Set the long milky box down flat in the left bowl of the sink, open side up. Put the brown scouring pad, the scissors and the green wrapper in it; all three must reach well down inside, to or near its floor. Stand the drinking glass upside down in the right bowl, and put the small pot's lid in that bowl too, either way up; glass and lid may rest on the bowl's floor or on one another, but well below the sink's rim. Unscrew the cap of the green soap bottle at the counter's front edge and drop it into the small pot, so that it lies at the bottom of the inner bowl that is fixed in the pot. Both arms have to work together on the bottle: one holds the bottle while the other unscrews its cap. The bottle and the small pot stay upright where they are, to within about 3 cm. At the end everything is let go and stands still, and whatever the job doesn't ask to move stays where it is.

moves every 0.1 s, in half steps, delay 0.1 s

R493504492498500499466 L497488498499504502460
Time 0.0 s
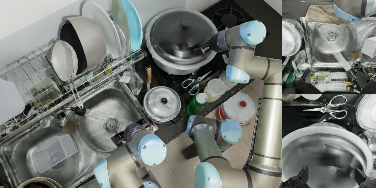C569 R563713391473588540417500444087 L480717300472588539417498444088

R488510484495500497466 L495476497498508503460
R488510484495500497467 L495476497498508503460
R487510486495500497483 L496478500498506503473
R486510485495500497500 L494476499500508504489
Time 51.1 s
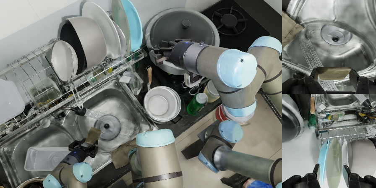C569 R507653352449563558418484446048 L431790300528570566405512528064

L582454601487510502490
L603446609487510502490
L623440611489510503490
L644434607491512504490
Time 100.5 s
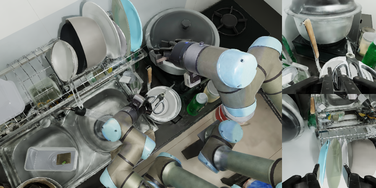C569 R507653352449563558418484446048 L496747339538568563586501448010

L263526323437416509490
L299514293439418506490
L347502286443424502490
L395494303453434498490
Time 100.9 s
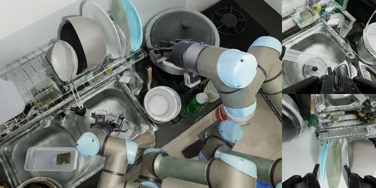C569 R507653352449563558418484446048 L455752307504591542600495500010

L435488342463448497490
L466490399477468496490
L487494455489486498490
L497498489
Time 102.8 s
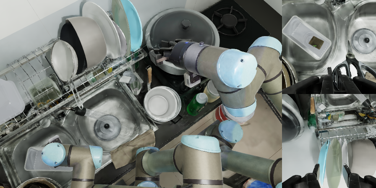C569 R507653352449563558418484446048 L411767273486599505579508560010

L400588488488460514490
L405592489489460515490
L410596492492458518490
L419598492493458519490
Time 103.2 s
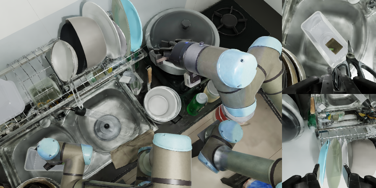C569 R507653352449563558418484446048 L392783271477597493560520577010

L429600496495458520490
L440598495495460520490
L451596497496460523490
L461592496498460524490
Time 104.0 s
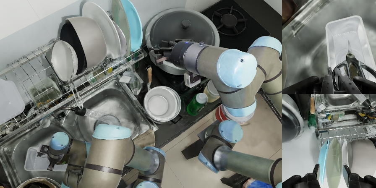C569 R507653352449563558418484446048 L374817269459587473507532594010

L499560497502474520490
L505552496503476518490
L505542496503480515490
L506532497504484514490
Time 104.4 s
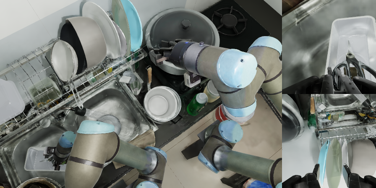C569 R507653352449563558418484446048 L373827268453582468487530595010

L505526499501490510490
L505516499501494505490
L503508499
hold
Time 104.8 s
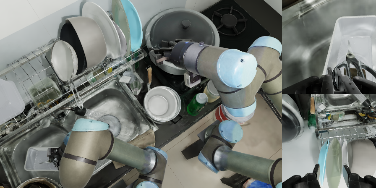C569 R507653352449563558418484446048 L374831268450580465479527594010

hold
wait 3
L502518501502494497490
L509554501505480487490
L517584498508466479490
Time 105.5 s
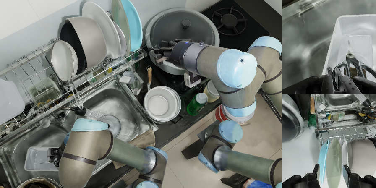C569 R507653352449563558418484446048 L375833268452581465477527593010

L517576498505468480490
L510540499502484489490
L501510498
hold
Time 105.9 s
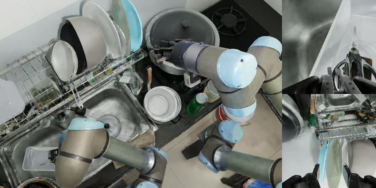C569 R507653352449563558418484446048 L377844268466586461466528590010

hold
hold
L500500500500498500514
L500500500500498500508
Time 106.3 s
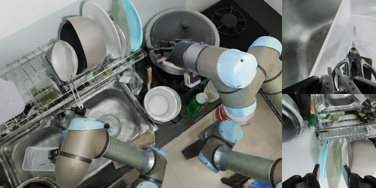C569 R507653352449563558418484446048 L377844268466586461466528590010

L500496500500500500508
L500492500
L500480500
L498470499
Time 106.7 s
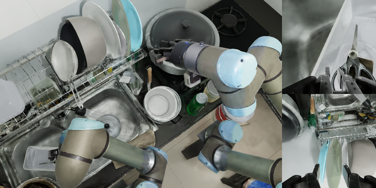C569 R507653352449563558418484446048 L377843267466586461466528590018

L499474502
L499476502
L499474502
L499470502
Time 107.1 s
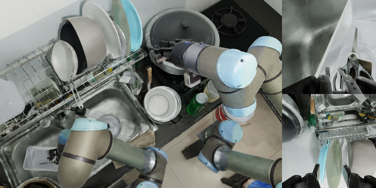C569 R507653352449563558418484446048 L377838267466586461466528590018

L500482500
L502494501
hold
hold
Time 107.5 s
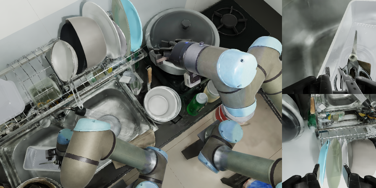C569 R507653353449563558418484446048 L377836267466586461466528590018

hold
R508510507499502497500
R526542522497504489500
R557586545491510476500
R589630558483514465500
R619664562475518460500
R641688552467520458500
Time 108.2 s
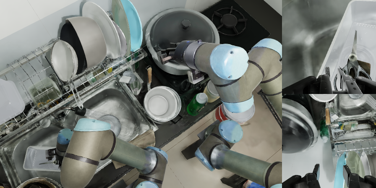C569 R519671361465575556412495452048 L377836267466586461466528590018

R659702532460520458500
R665708506453520461500
R660704480448520470500
R643690453446520478500
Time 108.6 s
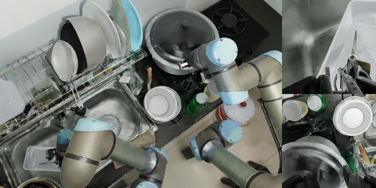C569 R548708366493593536407507463048 L377836268466586461466528590018

R621672436448518486500
R593646427451516492500
R568618431459514499500
R545586443468510503500
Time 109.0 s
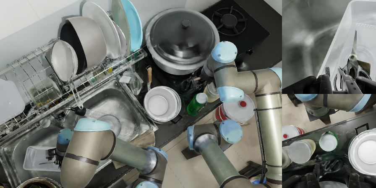C569 R569738354503600504404505472048 L377836268466586461466528590018

R524552463482506503500
R509522484492502502500
R500504496
hold
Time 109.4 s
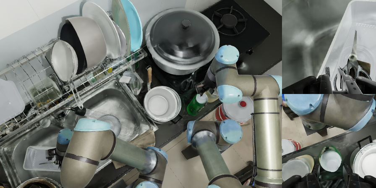C569 R574747348502600493403500475048 L377836268466586461466528590018

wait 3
L502498501
L504492505501508494500
L512482511501516487500
L518472517501526478500
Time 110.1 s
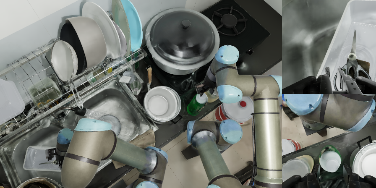C569 R574747348502600493403500475048 L378836268467587462469528591018

L529462522502534473500
L538454527504542470500
L547448530507546467500
L558442531508550466500
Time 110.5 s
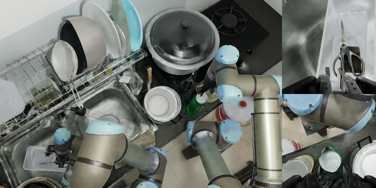C569 R574747348502600493403500475048 L385827274477593472500529596018

L569436533511554465500
L578434534513556466500
L582432534516556468500
L587432534517556471500
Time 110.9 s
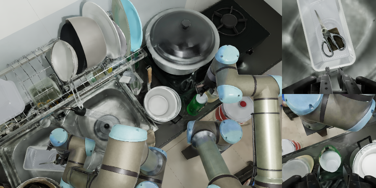C569 R574747348502600493403500475048 L397817279489598484534519592018

L589434533520554474500
L590438532520550477500
L586444527520544482500
L576450524518538485500
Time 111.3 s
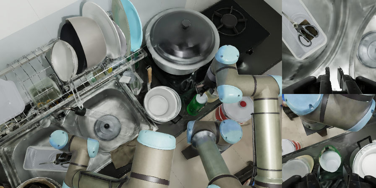C569 R574747348502600493403500475048 L415804286504600499567498574018

L563460518516532488500
L548470514512524491500
L528482507507514495500
L511494504503506499500
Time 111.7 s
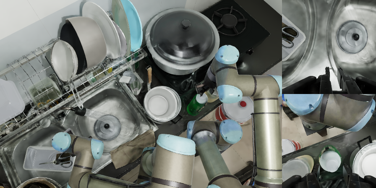C569 R574747348502600493403500475048 L425797289510599506578488561018

L502500501
hold
hold
hold
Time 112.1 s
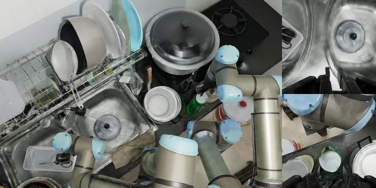C569 R574747348502600493403500475048 L426797289510599507578488561018

L503500502501504498500
L517500515504512493500
L539498532508524486500
L562496552513536482500
L583492564518548478500
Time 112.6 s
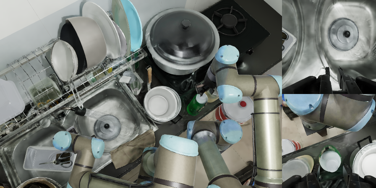C569 R574747348502600493403500475048 L430797293516598509583482552018

L602488571522556474500
L616480574525562468500
L628472574531564467500
L636462572534566465500
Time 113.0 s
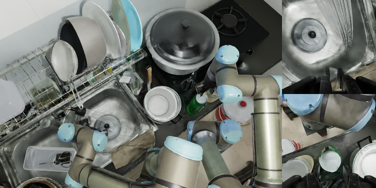C569 R574747348502600493403500475048 L449795306537592513591461516018

L643456564537564464500
L644448558539562465500
L641442552539556465500
L632438544541550466500
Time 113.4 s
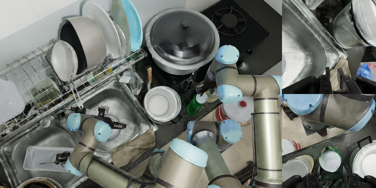C569 R574747348502600493403500475048 L479785319565575513574443464018

L621440535537544468500
L608442528535538472500
L594446522528530475500
L575454518524522479500
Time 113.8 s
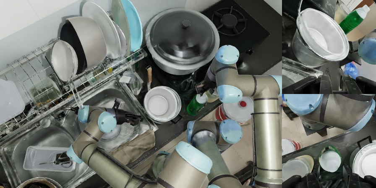C569 R574747348502600493403500475048 L498775324579560509552442438018

L555466513518516485500
L533480507512510491500
L512490503505504496500
hold
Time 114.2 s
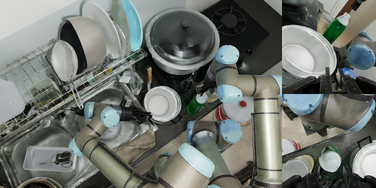C569 R574747348502600493403500475048 L508769326585552508540445427018

hold
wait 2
L513500510505504499500
L547502534520512493500
L595502567540524486500
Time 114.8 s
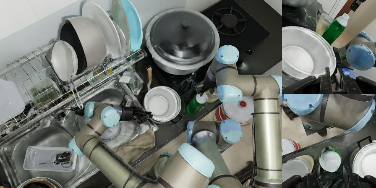C569 R574747348502600493403500475048 L510769328586550507537447424018

L643500585555534481500
L674498587564538477500
L691498574565536475500
L686498555561530475500
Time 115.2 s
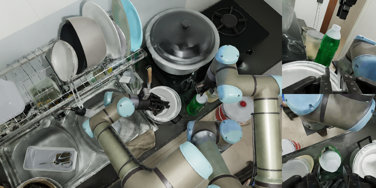C569 R574747348502600493403500475048 L540769343593536504513477403018

L658498534550524478500
L603498518531514486500
L546500508515506495500
L511500502
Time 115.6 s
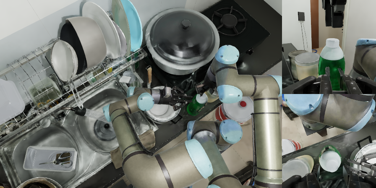C569 R574747348502600493403500475048 L561769347597526500501499400018

hold
hold
hold
hold
R497504501 L501500498500500500540
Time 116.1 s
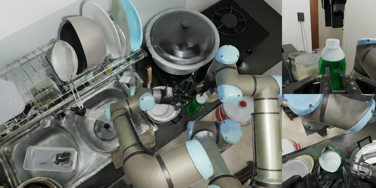C569 R574747348502600493403500475048 L561769348597526501501500400018

R494506499 L503502499500500500540
R494512499 L510504499500500500540
R498518499 L518504501500500500540
R500520500 L523506500498500499540
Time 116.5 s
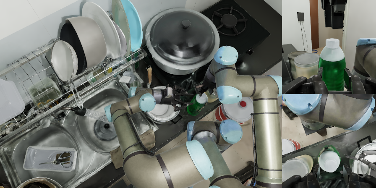C569 R573748348502600493403500475048 L562769347597526501501500400049

R500520500 L525506501498500499532
R500518500 L526508499501500498520
R500518500 L525508501501500498507
R500514500 L521508500
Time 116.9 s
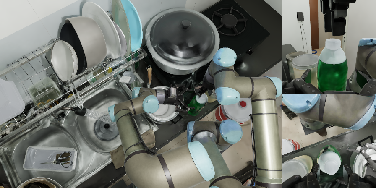C569 R573751348502600493403500475048 L567770347597526500500500400088

R500512500 L520506502
R500510500 L518504501
R500510500 L516504500
R500508500 L514506499
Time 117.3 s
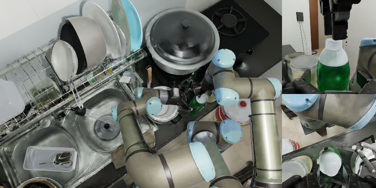C569 R573753348502600493403500475048 L570771348597525500500500400088

R500506500 L510504499
R500506500 L510504499
R500506500 L509502501
R500506500 L512504500
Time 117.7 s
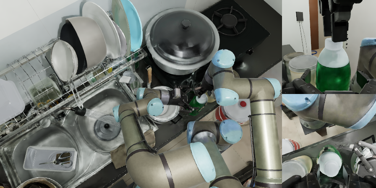C569 R573754348502600493403500475048 L572772347597525500500500400088

R500504500 L511504502
R500504500 L509504501
R501504498 L509502501
R501506498 L507502500
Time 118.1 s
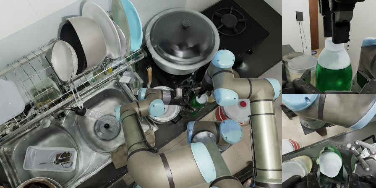C569 R573755348502600493403500475048 L574772348597525500500500400088

R500504500 L505502499
R500504500 L504502500
L504502500
R500504500 L506502501
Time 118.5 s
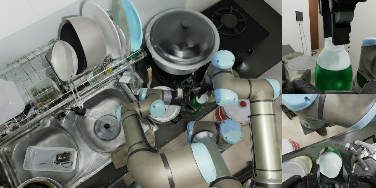C569 R573755348502600493403500475048 L575772347597525500500500400088

R500504500 L506504501
R500504500 L507504500
R500504500 L505502499
R500504500 L505502499
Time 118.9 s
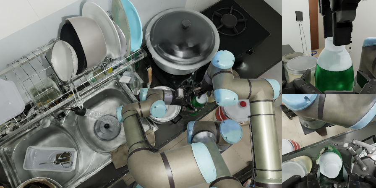C569 R573755348502600493403500475048 L576773348597525500500500400088

L506502501
R500504500 L506502501
L506502501
hold
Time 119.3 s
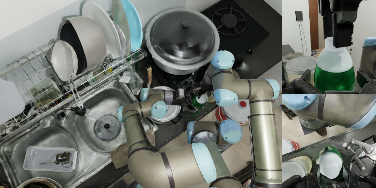C569 R573756348502600493403500475048 L577773348597525500500500400088

hold
hold
hold
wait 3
L500500500500500500460
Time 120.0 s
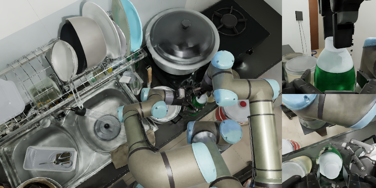C569 R573756348502600493403500475048 L577773348597525500500500400088

L500500500500500500460
L500500500500500500460
L500500500500500500460
L500500500500500500460
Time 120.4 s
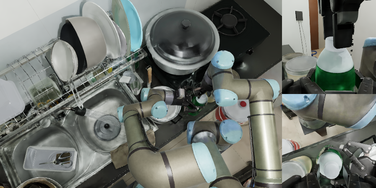C569 R573756348502600493403500475048 L577773348597525500500500400074

L500500500500500500460
R500500500500500500460
R500500500500500500460
R500500500500500500460
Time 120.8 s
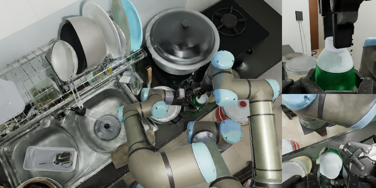C569 R573756348502600493403500475032 L577773348597525500500500400074

R500500500500500500469
R501498498500500500470
R501498498500500500470
hold
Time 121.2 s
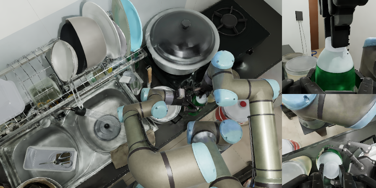C569 R573756348502600493403500475031 L577773348597525500500500400074

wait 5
R500498500500484500490
R500498500500468500490
R500498500500454500490
R500498500500454500490
R500498500500454500490
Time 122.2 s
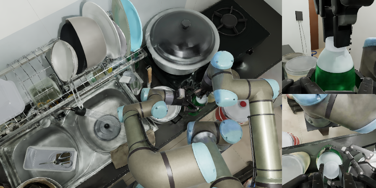C569 R573756348503600493411500453031 L577773348597525500500500400074

R500498500501456498490
R500498500501454498490
R500498500500454500490
R500498500500454500490
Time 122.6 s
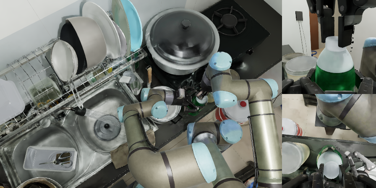C569 R573756348505600494426500433031 L577773348597525500500500400074

R500498500500456500490
R500498500500456500490
R500498500500456500490
R500498500502454501490
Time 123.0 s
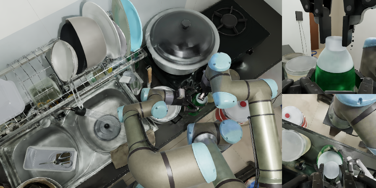C569 R573756348506600495448499415031 L577773348597525500500500400074

R500498500503454499490
R500498500500456500490
R500498500500456500490
R500496500500456500490
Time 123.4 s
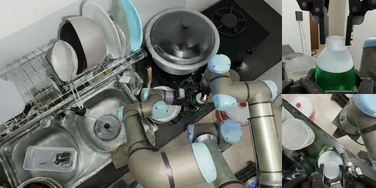C569 R573756348507600498474500403031 L577773348597525500500500400074

R500496500502456501490
R500496500500456500490
R500496500500456500490
R500496500500458500490
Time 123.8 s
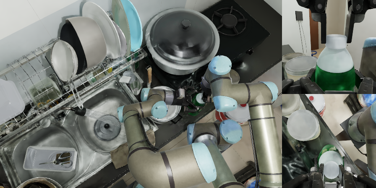C569 R573755348507600500506500400031 L577773348597525500500500400074

R500494500501458498490
R500494500500456500490
R499494502500456500490
R501492503502456501490
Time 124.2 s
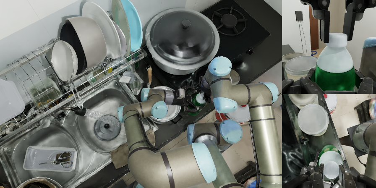C569 R573754348507600502533499406031 L577773348597525500500500400074

R499488502502458501490
R502480501502464501490
R500474500500474500490
R500468500501486498490
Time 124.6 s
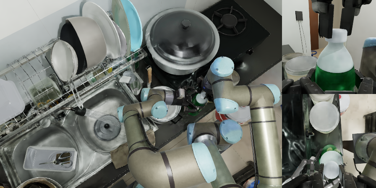C569 R573752348506600504554500416031 L577773348597525500500500400074

R499468502
R500468500
R500470500
R500480500
